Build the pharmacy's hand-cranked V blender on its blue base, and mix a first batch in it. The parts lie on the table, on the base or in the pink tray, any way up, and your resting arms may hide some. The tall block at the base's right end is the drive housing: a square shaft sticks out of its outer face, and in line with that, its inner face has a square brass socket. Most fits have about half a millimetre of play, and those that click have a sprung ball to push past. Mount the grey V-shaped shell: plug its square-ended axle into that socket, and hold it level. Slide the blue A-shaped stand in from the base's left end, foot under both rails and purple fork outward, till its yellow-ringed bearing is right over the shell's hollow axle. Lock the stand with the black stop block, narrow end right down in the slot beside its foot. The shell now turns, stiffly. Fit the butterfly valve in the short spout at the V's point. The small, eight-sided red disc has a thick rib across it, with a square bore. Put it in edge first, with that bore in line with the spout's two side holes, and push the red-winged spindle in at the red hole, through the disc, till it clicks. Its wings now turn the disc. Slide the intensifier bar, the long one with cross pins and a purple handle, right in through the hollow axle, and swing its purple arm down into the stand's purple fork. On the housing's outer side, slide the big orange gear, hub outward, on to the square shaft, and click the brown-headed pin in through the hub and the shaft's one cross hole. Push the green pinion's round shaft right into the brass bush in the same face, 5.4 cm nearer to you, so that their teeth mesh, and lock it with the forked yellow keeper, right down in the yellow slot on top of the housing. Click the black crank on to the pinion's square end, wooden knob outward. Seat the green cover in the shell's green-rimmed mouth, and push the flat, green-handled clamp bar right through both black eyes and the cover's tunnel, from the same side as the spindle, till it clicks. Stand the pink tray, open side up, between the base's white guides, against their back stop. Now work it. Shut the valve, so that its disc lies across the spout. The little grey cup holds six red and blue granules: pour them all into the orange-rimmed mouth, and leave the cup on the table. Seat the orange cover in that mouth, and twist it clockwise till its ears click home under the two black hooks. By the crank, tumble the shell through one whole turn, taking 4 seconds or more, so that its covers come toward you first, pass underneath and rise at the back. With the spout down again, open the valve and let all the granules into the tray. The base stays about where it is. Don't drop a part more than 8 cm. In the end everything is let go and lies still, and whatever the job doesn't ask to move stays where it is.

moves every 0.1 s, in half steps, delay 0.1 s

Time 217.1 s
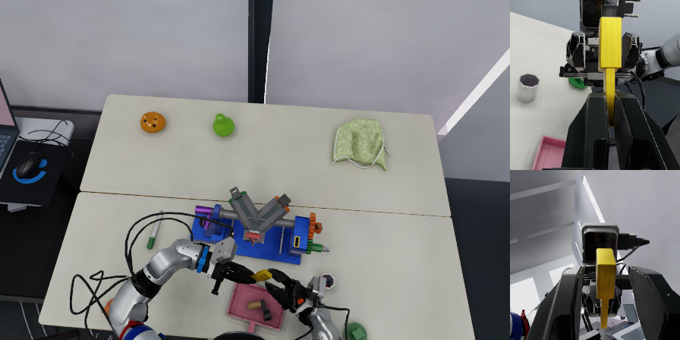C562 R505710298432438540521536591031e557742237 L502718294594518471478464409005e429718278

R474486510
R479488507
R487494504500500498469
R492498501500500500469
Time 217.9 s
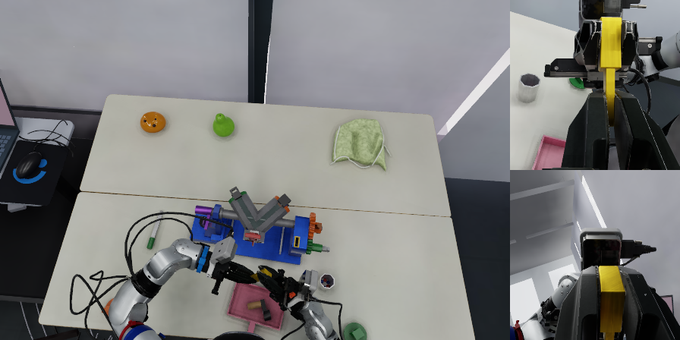C562 R502708300432438540521536591012e555743241 L502718294594518471479464409005e429718278

R496502497
R496502497
R496502497
R496502499
R496502499
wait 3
L500500498500500500516
L500500500500500500516
L500500500500500500512
R506496503
R506496503
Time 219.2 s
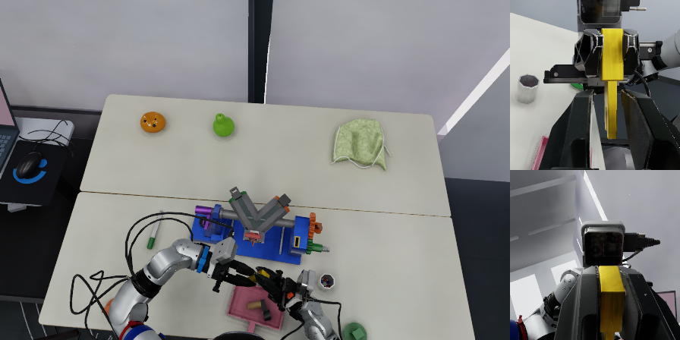C562 R500708300431440539520536591012e555743241 L502718294594518470478464409019e430718278

R506498503
R504498503
L481498507
L462494515
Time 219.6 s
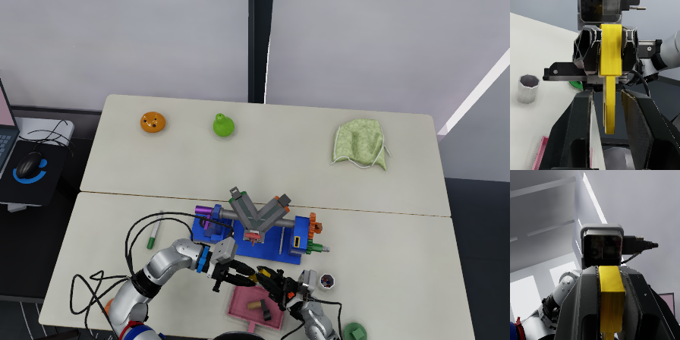C562 R501708300431439539521536591012e555743241 L501717295594517470478464409019e429717277

L451492519
L453494519
L470496512
L487500506
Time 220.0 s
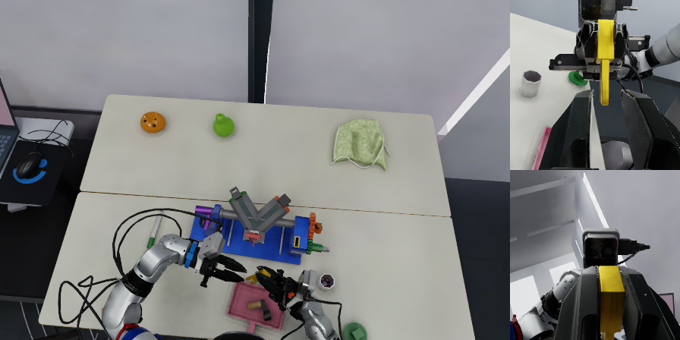C562 R501708300431439539521536591012e555743241 L494716297594517470478464409019e427716276

L496502501
L498504502
L498504502
L498504502
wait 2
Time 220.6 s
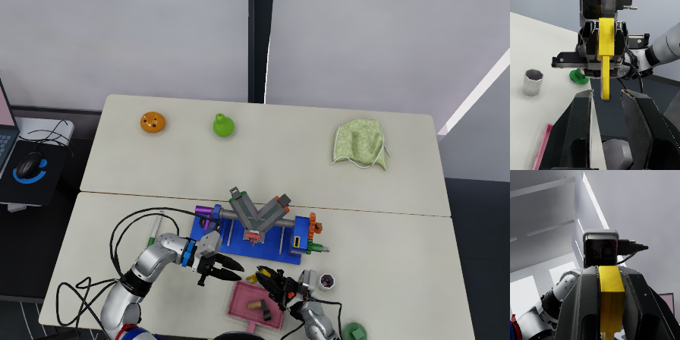C562 R501708300431439540521536591012e555743241 L494716297594517470478464409019e426716276

hold
hold
R510504512495516493490 L496486512500490498500
R521510523492530485490 L493472521501482494500
R533516537488548472490 L491478547500458486500
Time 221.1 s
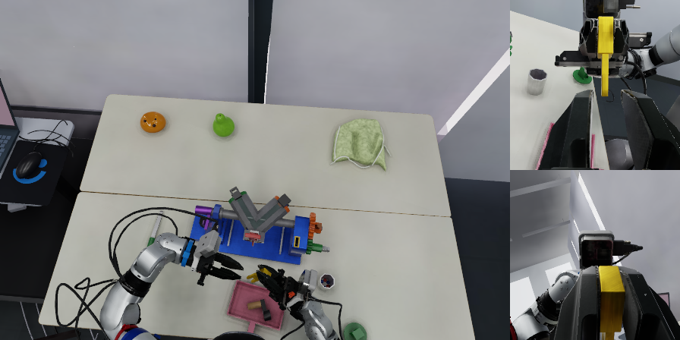C562 R503709302433442547528539588012e556743240 L493715299595518476483466408019e426716274

R540518548485558463490 L493488564499442476500
R543518551483564461490 L493504574502432472500
R543520551483566461490 L495506574508432473500
R545520549483564461490 L497516562507444477540
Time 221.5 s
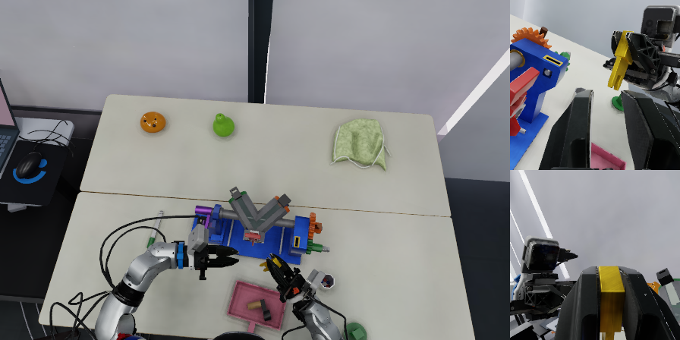C562 R511712311445462574564538567012e558741238 L491718311599506513515464408019e423722269

R545522549483564461490 L497520552507454479540
R545520549483562463490 L497526536506468487540
R546522547483562463490 L499530524505478493531
R546526547481562463490e500492557 L500518512504490499518
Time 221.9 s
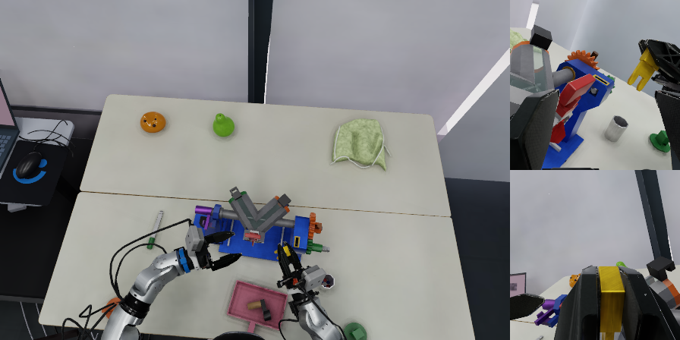C562 R519715319470480593590527534012e559741243 L490723318593496535532464412075e424729264

R548528547479562463490e495492566 L504510503502496500507
R546526543481558465490 L502506500
R547528539480556469490 L504502499
R540526532484546473490 L505502497
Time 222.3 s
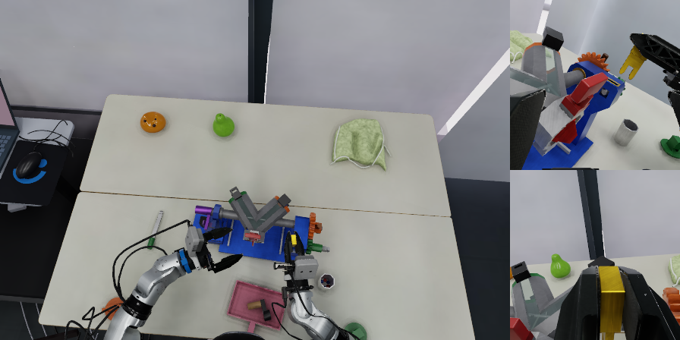C562 R526718326500493600599511501012e557740253 L490724319593496537534465413081e425730264

R533522525487538476490 L505502497
R524516516492524485490 L505502497
R515508508497512490490
R510502503499506494490
